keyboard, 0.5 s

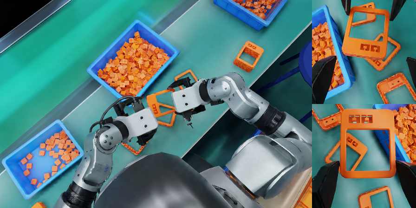R 51 656 211, -66 75 5, -29 -32 90, 63. L -23 637 164, 56 65 52, 41 33 -85, 81. Camera 776, 0 96 29, 100 0 0

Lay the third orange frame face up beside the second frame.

R> a5 r1 s3 q3 x11 L> a1
